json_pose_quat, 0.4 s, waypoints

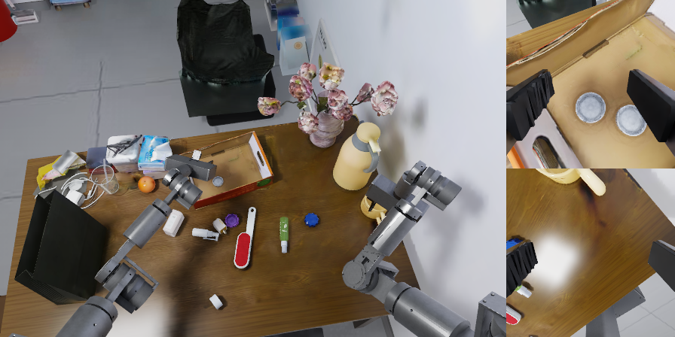R 459 -431 216, -1 0 -100, -71 -70 1, 91. L 788 167 109, 62 -26 -74, -38 -92 0, 59. Camera 18 10 1381, 49 -2 -87, -8 -100 -2
{"right": {"position": [0.459, -0.431, 0.216], "rotation": [0.005, 0.922, -0.388, -0.006], "gripper": 0.091}, "left": {"position": [0.788, 0.167, 0.109], "rotation": [0.071, 0.915, -0.181, 0.352], "gripper": 0.059}}

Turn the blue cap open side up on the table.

{"right": {"position": [0.518, -0.298, 0.134], "rotation": [0.004, 0.914, -0.405, -0.002], "gripper": 0.083}, "left": {"position": [0.788, 0.167, 0.119], "rotation": [0.071, 0.915, -0.181, 0.353], "gripper": 0.060}}
